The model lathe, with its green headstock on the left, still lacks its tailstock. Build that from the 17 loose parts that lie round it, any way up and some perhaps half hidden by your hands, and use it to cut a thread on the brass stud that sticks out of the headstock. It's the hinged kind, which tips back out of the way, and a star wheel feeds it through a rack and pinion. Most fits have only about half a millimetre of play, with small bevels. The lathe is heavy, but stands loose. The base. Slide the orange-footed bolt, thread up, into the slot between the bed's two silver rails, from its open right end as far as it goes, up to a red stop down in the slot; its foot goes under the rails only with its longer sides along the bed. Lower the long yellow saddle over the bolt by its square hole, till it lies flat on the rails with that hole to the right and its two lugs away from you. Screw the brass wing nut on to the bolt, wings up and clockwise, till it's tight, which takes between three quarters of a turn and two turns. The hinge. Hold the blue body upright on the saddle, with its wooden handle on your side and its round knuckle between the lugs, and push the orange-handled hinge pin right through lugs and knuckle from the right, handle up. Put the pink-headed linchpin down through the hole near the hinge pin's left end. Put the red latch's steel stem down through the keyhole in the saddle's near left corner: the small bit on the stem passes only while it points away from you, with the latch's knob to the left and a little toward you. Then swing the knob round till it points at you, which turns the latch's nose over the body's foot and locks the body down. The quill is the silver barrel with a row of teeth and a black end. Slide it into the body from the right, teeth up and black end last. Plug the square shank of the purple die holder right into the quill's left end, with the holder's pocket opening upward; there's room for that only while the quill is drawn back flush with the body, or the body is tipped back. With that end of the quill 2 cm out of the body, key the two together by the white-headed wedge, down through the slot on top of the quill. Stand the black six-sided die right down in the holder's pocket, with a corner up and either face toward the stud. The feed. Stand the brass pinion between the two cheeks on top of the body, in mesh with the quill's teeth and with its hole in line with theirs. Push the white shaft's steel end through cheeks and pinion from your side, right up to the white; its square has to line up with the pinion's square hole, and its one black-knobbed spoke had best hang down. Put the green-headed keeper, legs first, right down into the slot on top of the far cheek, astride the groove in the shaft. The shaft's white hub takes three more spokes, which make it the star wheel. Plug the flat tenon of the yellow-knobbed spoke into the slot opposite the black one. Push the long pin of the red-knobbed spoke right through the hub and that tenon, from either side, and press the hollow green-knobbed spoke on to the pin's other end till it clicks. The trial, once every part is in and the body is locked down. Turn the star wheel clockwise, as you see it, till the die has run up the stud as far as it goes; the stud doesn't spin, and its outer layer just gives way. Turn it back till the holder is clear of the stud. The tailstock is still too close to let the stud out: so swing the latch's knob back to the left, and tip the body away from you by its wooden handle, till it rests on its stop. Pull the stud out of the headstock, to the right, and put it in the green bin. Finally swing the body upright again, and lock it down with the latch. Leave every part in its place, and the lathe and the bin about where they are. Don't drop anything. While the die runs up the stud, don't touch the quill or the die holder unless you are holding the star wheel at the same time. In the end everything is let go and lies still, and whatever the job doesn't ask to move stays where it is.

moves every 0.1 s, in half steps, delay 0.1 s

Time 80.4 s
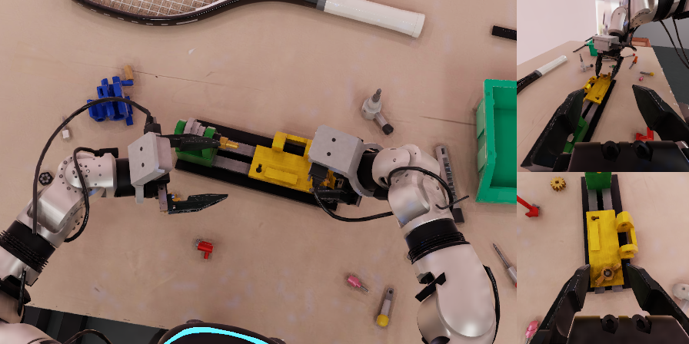C574 R523725313444580522535499593052e556677260 L490701307597520515516498401068e424686262

R508500498498544502500
R504500497499544504500
R504498499501542504500
R505498497499542504482
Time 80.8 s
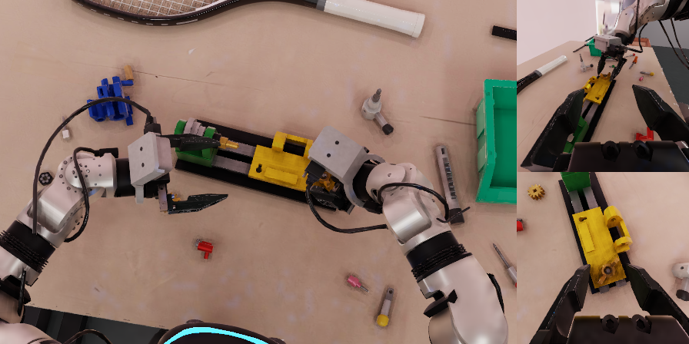C574 R524726313452580537560498580052e559679256 L490701307597520515516498401068e424686262

R505498497499544504482
R507500496498544502489
R504502497500542502500
R500500498500526502500
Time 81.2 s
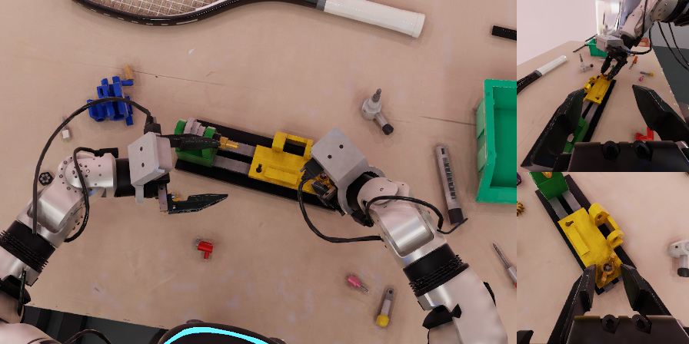C574 R524726313462580547576498565035e559682254 L490701307597520515516498401068e424686262

R502500498500514502500
R502500498498504502465
R497500496499502504465
R497502496498502502479
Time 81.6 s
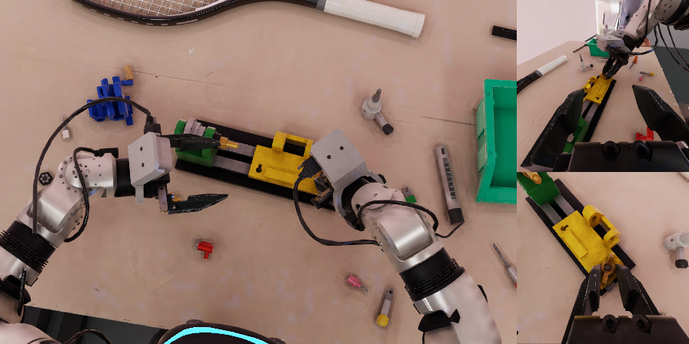C574 R525726313466580550581498559019e559684254 L490701307597520515516498401068e424686262

R500502498500502502482
R500502498500500502482
R500502498500500502482
hold
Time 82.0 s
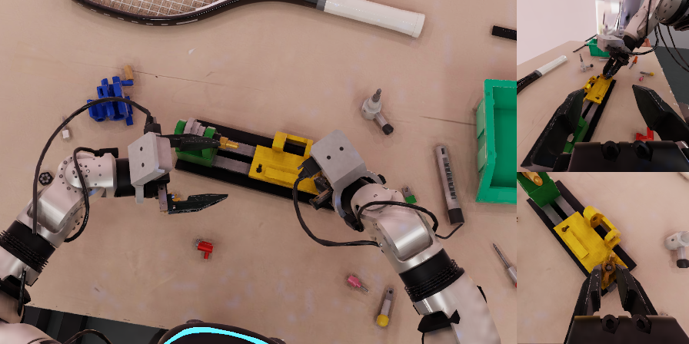C574 R524726313465579551581499558019e559684253 L490701307597520515516498401068e424686262

hold
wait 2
R496502499497498496490
R489502498495498493490
R485504497492498489490
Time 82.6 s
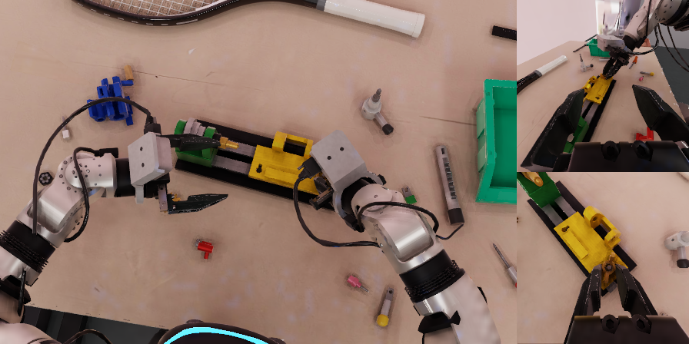C574 R524726313466579550581498558019e559684254 L490701307597520515516498401068e424686262

R485504497493498493490
R489504496495498497490
R493504495
R493504497
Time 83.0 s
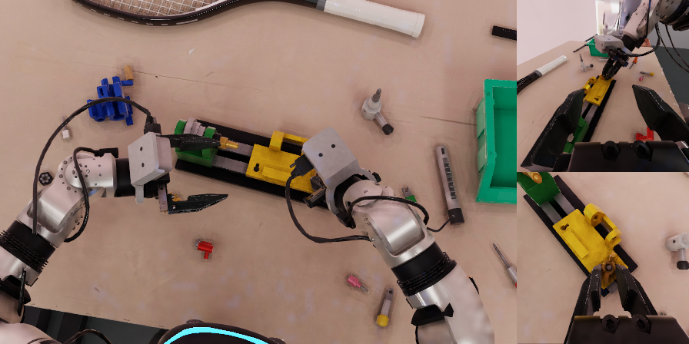C574 R523726313469582549581496558019e557684256 L490701307597520515516498401068e424686262

R493504497
R493504495
R493504497
R493504497
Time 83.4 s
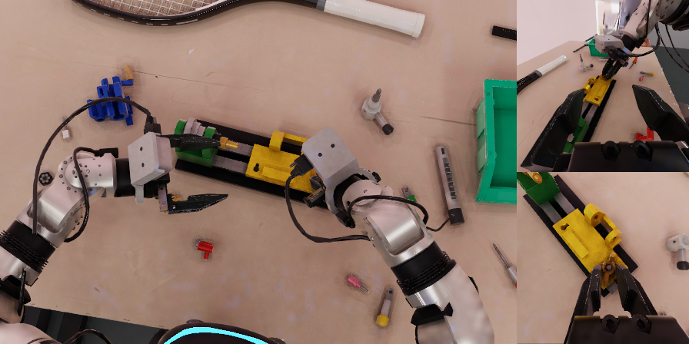C574 R523726313469582548581496558019e557684256 L490701307597520515516498401068e424686262

R493504497
R493502497498514500490
R495502497498532502490
R497502496498544502490
R497500496498546502490
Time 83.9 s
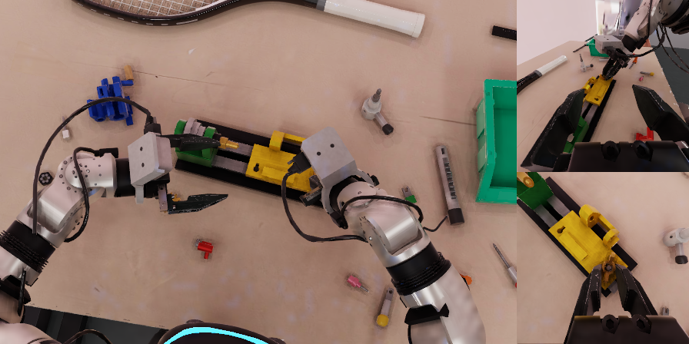C574 R523726313478582553589495545019e554688256 L490701307597520515516498401068e424686262

R498496492498546502490
R500494490499546504490
R500492490499546504490e466530495
R497496495499544504490e473518497
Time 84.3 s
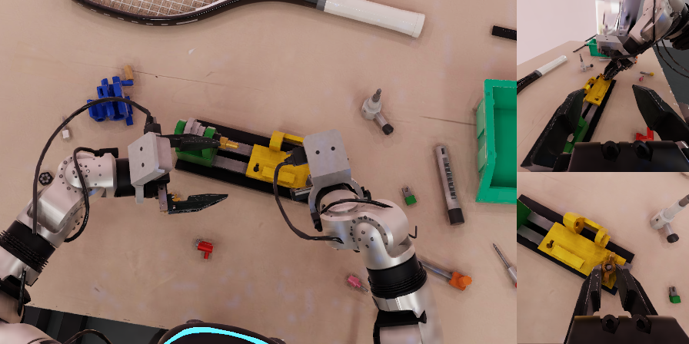C574 R523726313492582557598495521019e547695255 L490701307597520515516498401068e424686262

R493502504499544504490
R496510511500546502490
R498508511500546502490
R496504501501550504490
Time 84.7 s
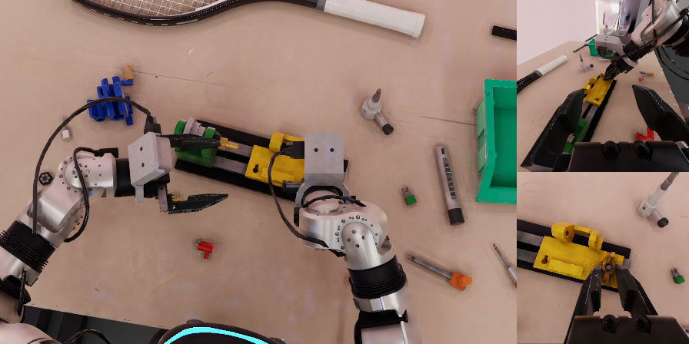C574 R523726314509582557600495491019e540699254 L490701307597520515516498401068e424686262

R494500489499548504490
R494500489499548504490
R495500493498546502490
R496504501500546500490
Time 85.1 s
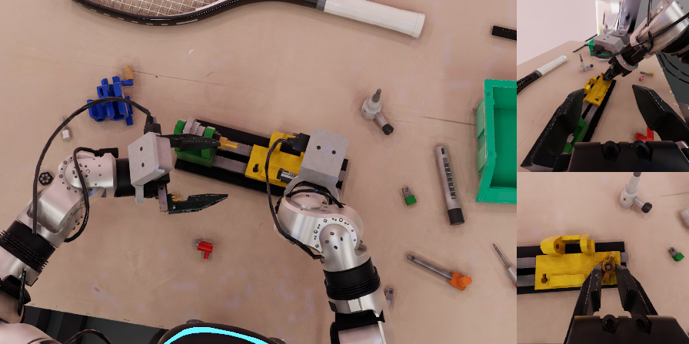C574 R524726313522582553594497465019e534701254 L490701307597520515516498401068e424686262

R497508505500528498514
R499508506502512498510
R499506504502502498508
R500506498
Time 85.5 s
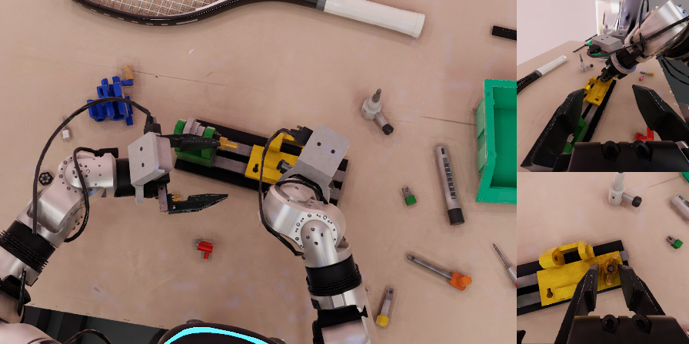C574 R523726314529582550587499450028e529701255 L490701307597520515516498401068e424686262

R499506496
R499506496
R499506496
R499506496
R499506496
R499506496
R499506496
R499506496
R499506496
R499506496
R497500496499482496530
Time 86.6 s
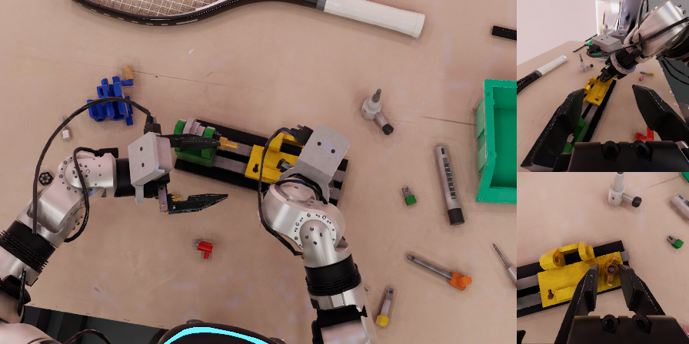C574 R523726314530582550587499450028e530701255 L490701307597520515516498401068e424686262

R498494498499468496530
R494492499502456498519
R491490498502454500500
R492490500504454499500
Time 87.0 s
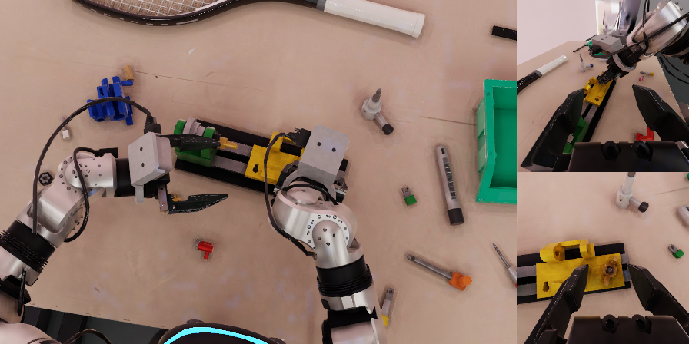C574 R524726314521581554595497468058e534700255 L490701307597520515516498401068e424686262

R492490500504452499500
R492492500504452499500
R492492500504452499500
R488490500504454499500
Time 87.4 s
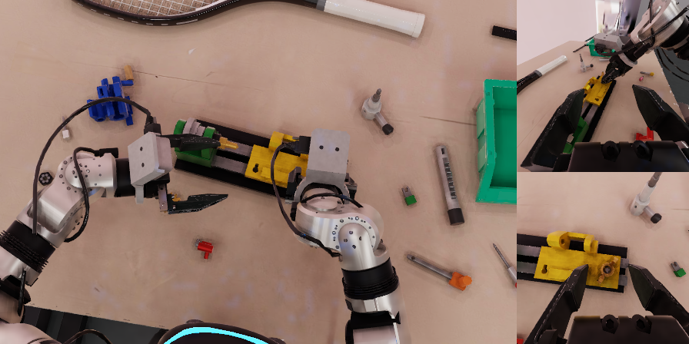C574 R524725314507581558599498490058e540699254 L490701307597520515516498401068e424686262

R490492500504454499500
R492494502504454497500
R498494502505454495500
R496496503505456495500
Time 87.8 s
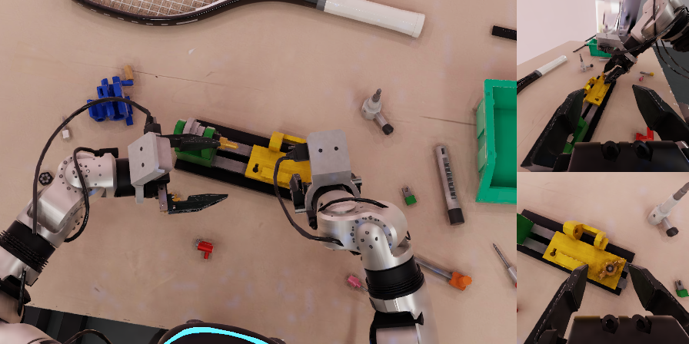C574 R522725313490581558598500517058e547695254 L490701307597520515516498401068e424686262

R496496503505456497500
R495496503504456497500
R497496505505456497500
R498498502504456497500
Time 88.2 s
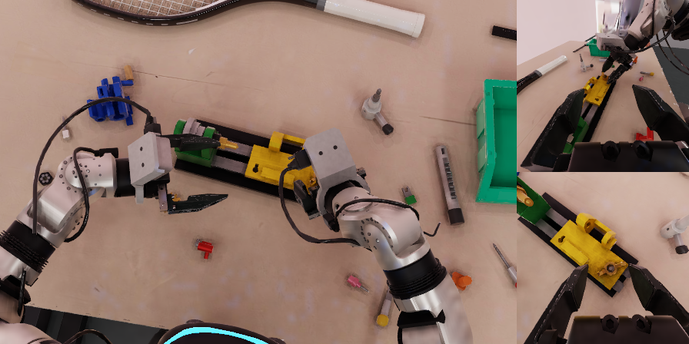C574 R522724313475581554590500543058e554689255 L490701307597520515516498401068e424686262

R503502504504458497500
R503502505504458499500
R503504505506458499500
R505500507505474497500
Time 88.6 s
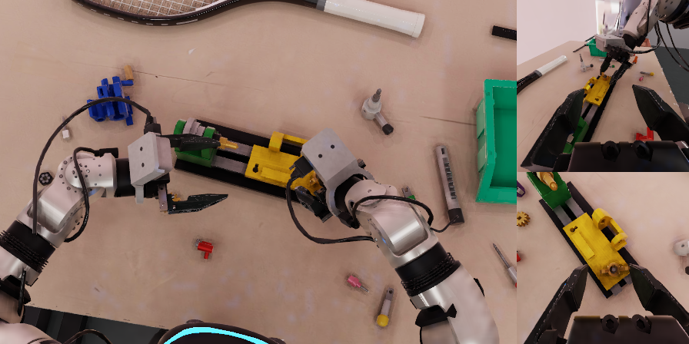C574 R521725312459580544574502567058e558682255 L490701307597520515516498401068e424686262

R507498507505488497500
R508494509
R508492511
R510494510505502497500
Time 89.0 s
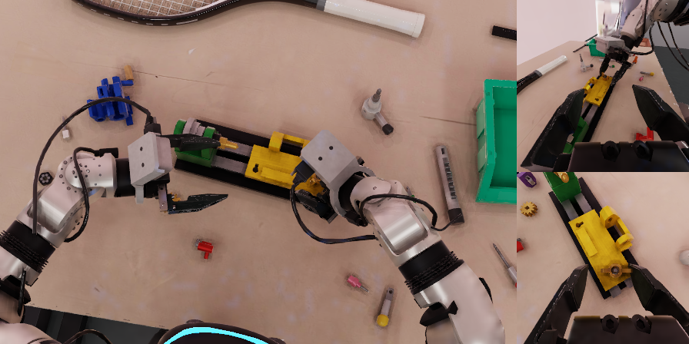C574 R521726312456580541570501571058e559681255 L490701307597520515516498401068e424686262

R508492511505502497500
R506492509
R505494507
R503496504
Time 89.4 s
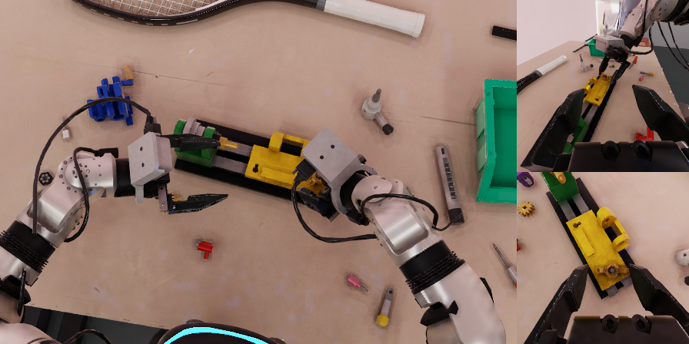C574 R522725312457580543570499571058e559681255 L490701307597520515516498401068e424686262

R502498502
R500498502
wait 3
R503498504
R507498505500502502500
R507498505
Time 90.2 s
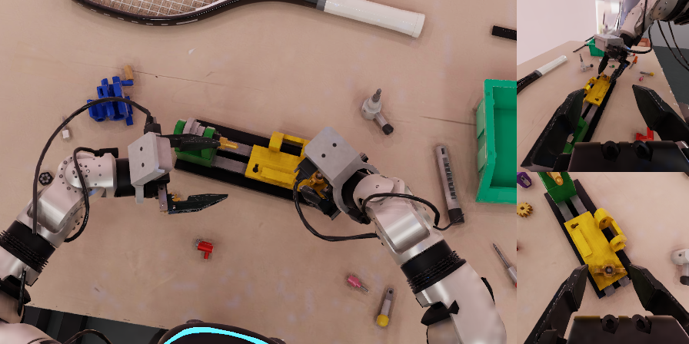C574 R522725313458579544571499571058e559681255 L490701307597520515516498401068e424686262

R504500501
R504502499500500500460
R502502498500500500460
R502502498500500500460
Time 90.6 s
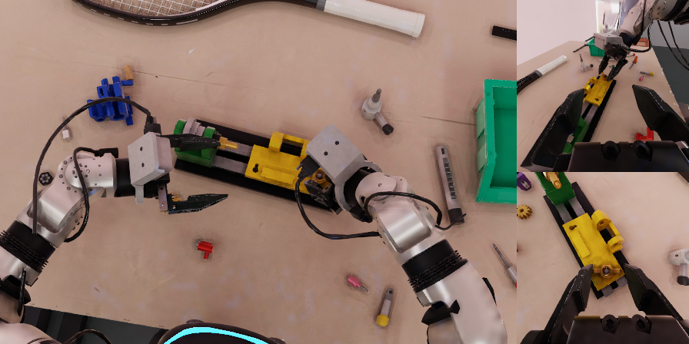C574 R522724314457579544571499571038e559680255 L490701307597520515516498401068e424686262

R504502499500502498463
R504502497500502498463
R502502498498502498463
R502502500
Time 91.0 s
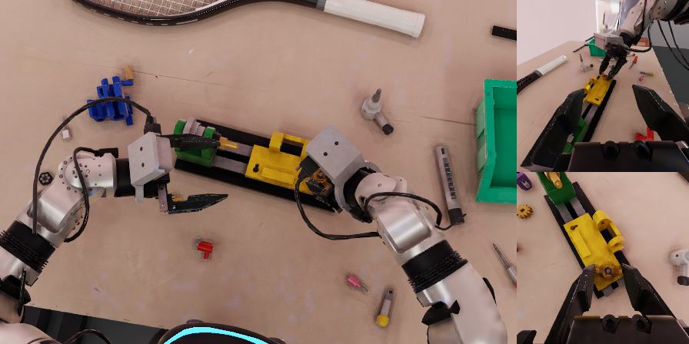C574 R523724314458579545571498570038e559680255 L490701307597520515516498401068e424686262

hold
hold
hold
hold
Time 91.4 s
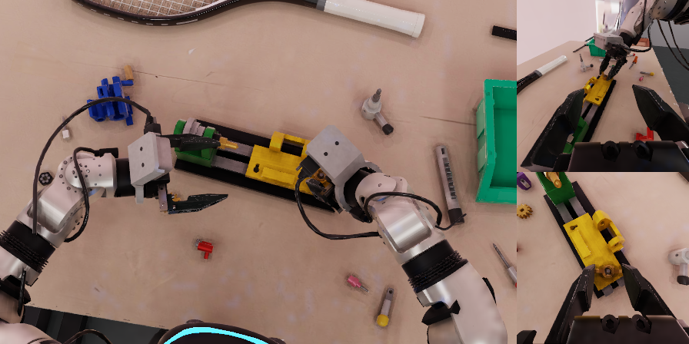C574 R523724314458579544571499570038e559680255 L490701307597520515516498401068e424686262

R493500497502498502490
R489500496503496504490
R485500497503496505490
R487500496503496505490
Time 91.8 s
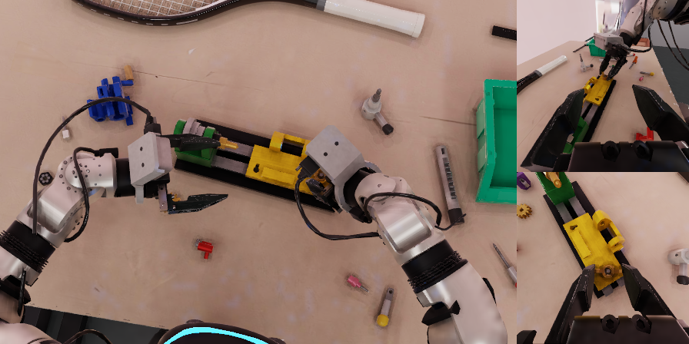C574 R523724314458579545571498570038e559680255 L490701307597520515516498401068e424686262

R487500496
R489500496
R489500496
R489500496
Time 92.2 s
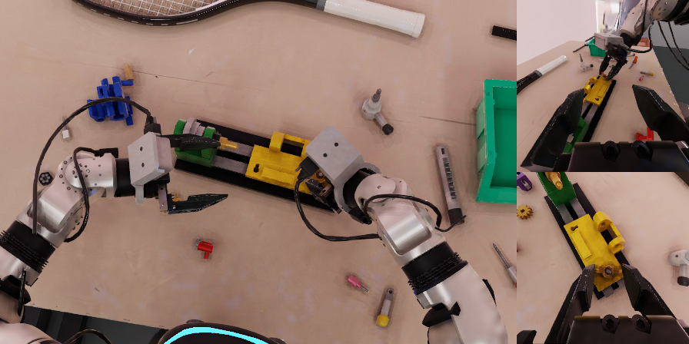C574 R522724314457578546571498570038e559681255 L490701307597520515516498401068e424686262

R489500496
R491500496
R491500498
R491500498498514502490
R494500499498530502490
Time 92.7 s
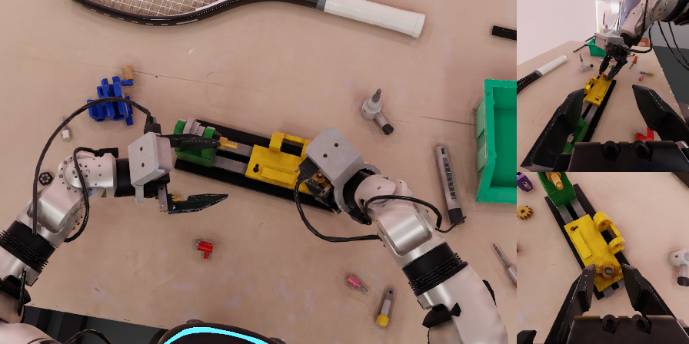C574 R522724314458578547572498569038e559682255 L490701307597520515516498401068e424686262

R498500498498542502490
R498500498498544502490
R498498498498544502490
R497496496498544502490
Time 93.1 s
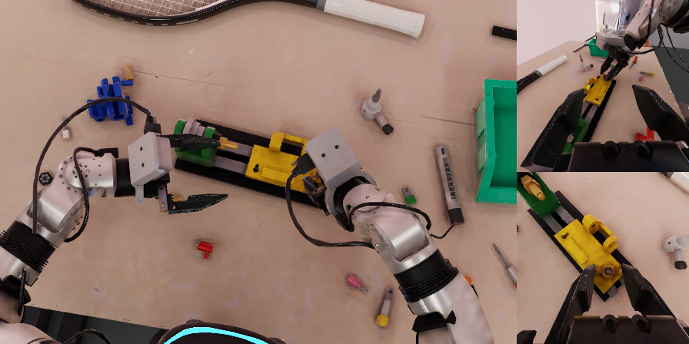C574 R523724314472577557588497548038e556688254 L490701307597520515516498401068e424686262

R499494494498544502490
R499494494498544502490
R499494494499542504490
R497494496499542504490
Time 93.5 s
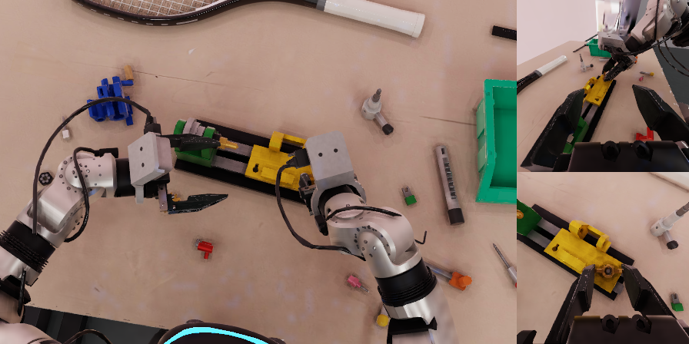C574 R523724314489577563598498520038e549695253 L490701307597520515516498401068e424686262

R498494498498542502490
R498496500498542502490
R497498505500542502490
R497502507502542502490
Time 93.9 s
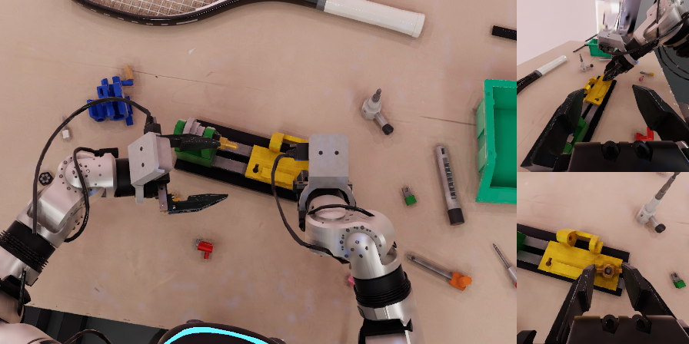C574 R524724314505578563600499493038e542700253 L490701307597520515516498401068e424686262

R499502506502542500490
R497502505500544502490
R496500499500544502490
R493498495500544502490
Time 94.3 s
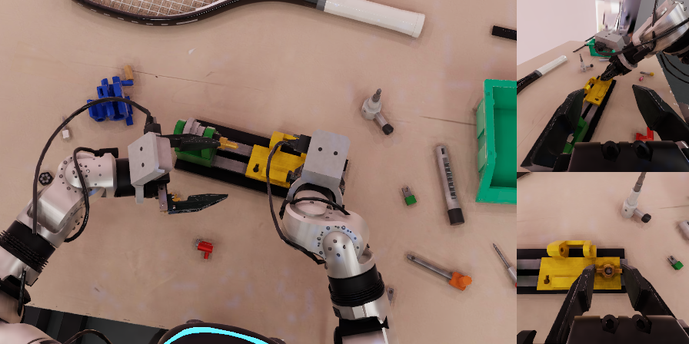C574 R524724315522577559594499466038e535702253 L490701307597520515516498401068e424686262

R491498496502526500514
R491498498502510500512
R492496500502498498510
R494498499
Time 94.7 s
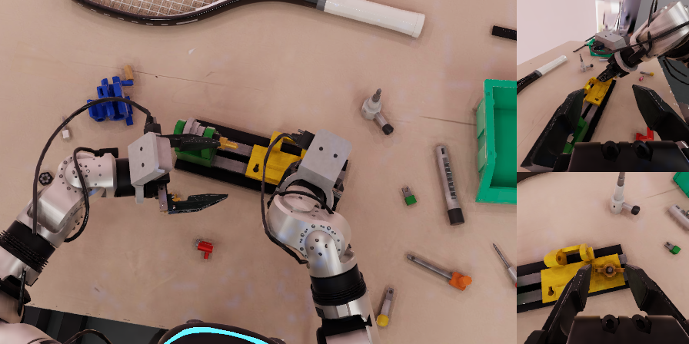C574 R524724314528578556589501454048e531702253 L490701307597520515516498401068e424686262

R492496500501496496500
R492496500501496496500
R494496501
R496498501
R496498501
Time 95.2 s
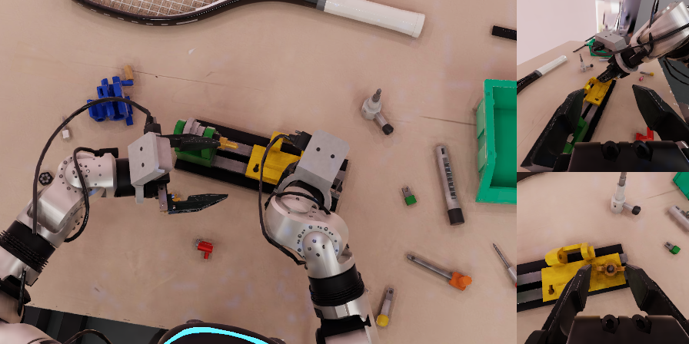C574 R523724314529577557589500455048e531702253 L490701307597520515516498401068e424686262

hold
hold
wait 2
R500498500500484500510
R500498500502468500510
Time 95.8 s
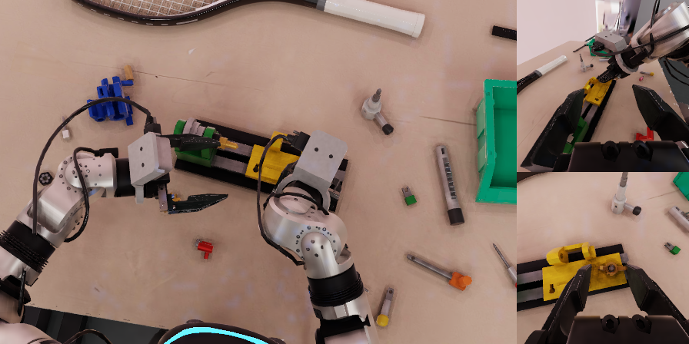C574 R523724314529577557590499456050e531702253 L490701307597520515516498401068e424686262

R498500498502456502506
R495504495500454502500
R493504493500454502500
R495504495500454502500
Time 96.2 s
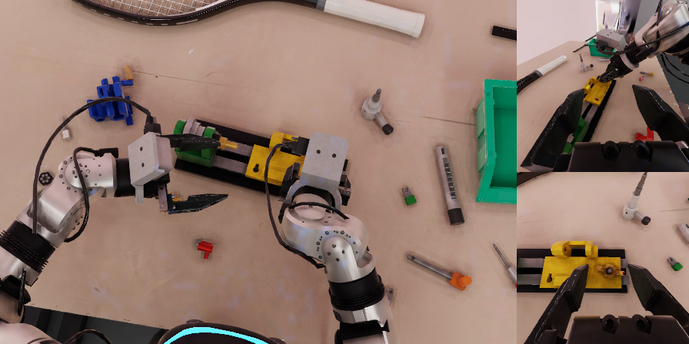C574 R523723314513575564598498481057e539701252 L490701307597520515516498401068e424686262

R497506495500454502500
R497506495498454502500
R497504496500454502500
R500502500502456502500
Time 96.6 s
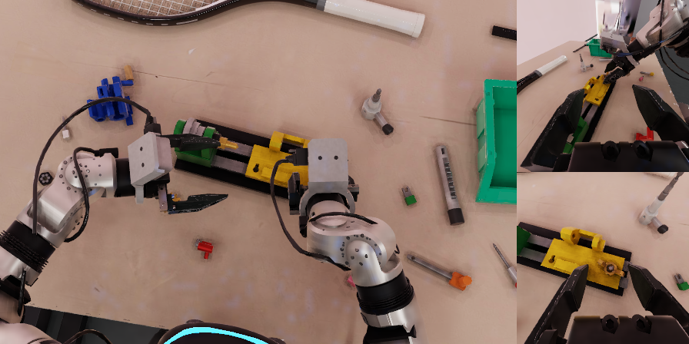C574 R523725313496576565600500506057e546699251 L490701307597520515516498401068e424686262

R502502502502456500500
R502500502502456502500
R504498501502458502500
R505498503502460502500
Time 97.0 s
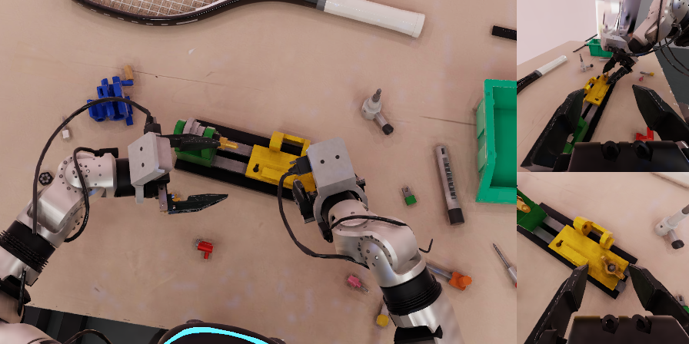C574 R522725312476575561593500537057e555692251 L490701307597520515516498401068e424686262

R503498505504460501500
R507498507504460501500
R509498506504460501500
R509496506504460501500
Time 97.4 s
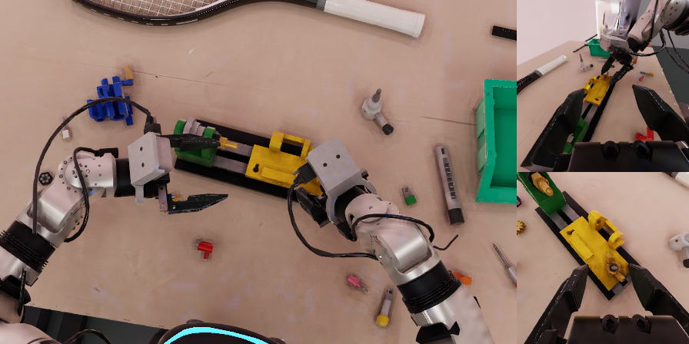C574 R522725312461575554581500558057e559687251 L490701307597520515516498401068e424686262

R512496508504460501500
R514494507504460501500
R514494509504460501500
R516494509504460501500
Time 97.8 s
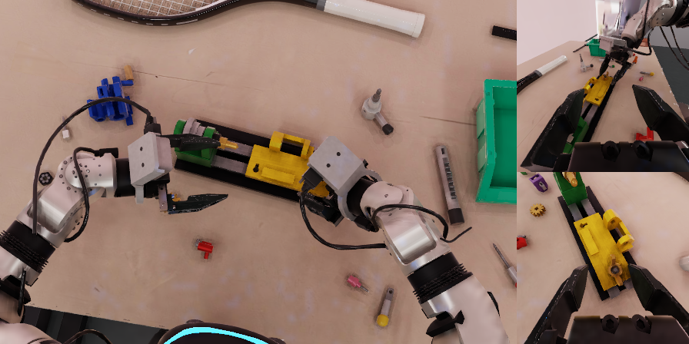C574 R521726311447574542563501578057e560682253 L490701307597520515516498401068e424686262

R516496509504460501477
R512496508505460503477
R512496510505460503486
R514496509504462501500
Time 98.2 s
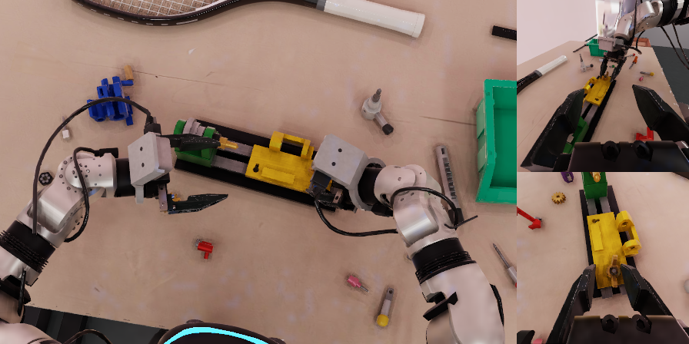C574 R521726311437573527539501592036e558681256 L490701307597520515516498401068e424686262

R516496509504476499500
R520496506502492500500
R518496507
R514494507
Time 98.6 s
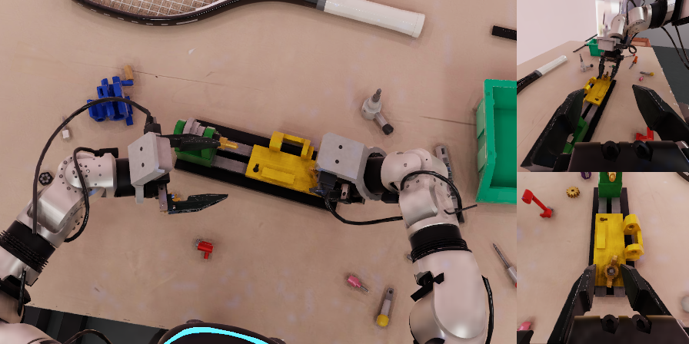C574 R522726312433572517524500597035e554681260 L490701307597520515516498401068e424686262

R512494508502506502500
R512496508502506502500
R509494506502506502500
R507496505
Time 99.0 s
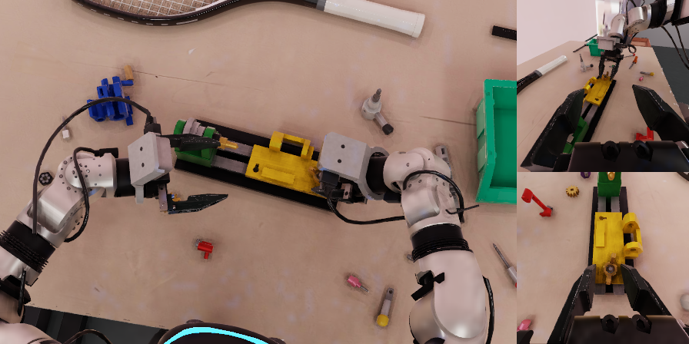C574 R523726312433572518525500597035e554681260 L490701307597520515516498401068e424686262

R502496502
hold
hold
hold
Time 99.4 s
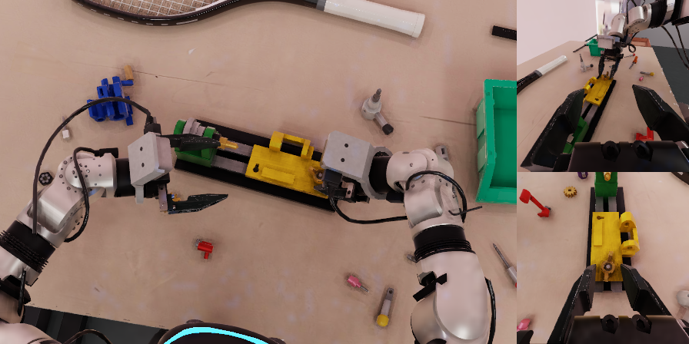C574 R523726312433572519526499596035e554681260 L490701307597520515516498401068e424686262

hold
R500500502500498500465
R503498504500496500465
R503498504500498500479
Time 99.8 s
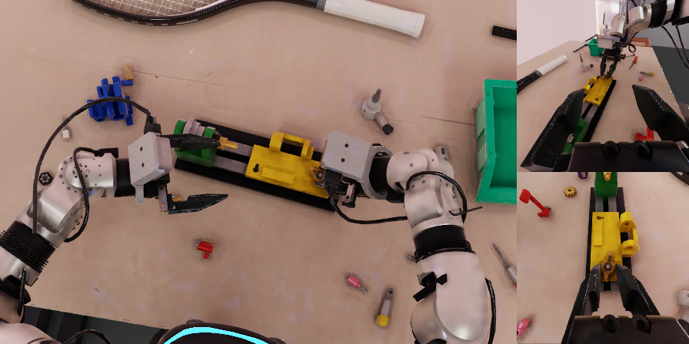C574 R523726312433572518526499597020e554681260 L490701307597520515516498401068e424686262

R501498504500498498482
R501498504502500498482
R501498504502500498482
R501498504
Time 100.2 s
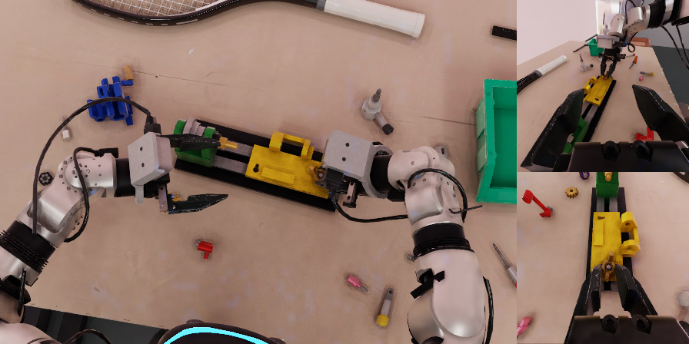C574 R523726312433572517525500597019e554681260 L490701307597520515516498401068e424686262

R501498504
R500498502
hold
hold
